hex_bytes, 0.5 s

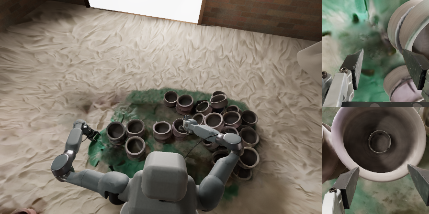R 234 1369 693, -3 93 37, 100 0 8, 65. L -536 1353 585, 11 99 12, 60 -16 79, 51. Camera 1626, 1 83 56, 100 -1 0

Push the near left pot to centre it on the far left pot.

done
